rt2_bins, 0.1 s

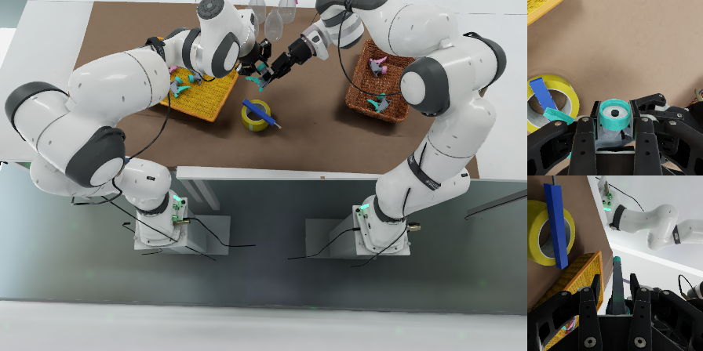R 375 28 194, -56 77 -32, -38 11 92, 41. L 407 46 209, 24 -34 -91, 54 -73 42, 32. Camera -278 19 1054, 33 1 -94, 3 -100 0

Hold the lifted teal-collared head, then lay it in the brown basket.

0 128 128 128 128 128 128 149 128 128 128 128 128 128 254
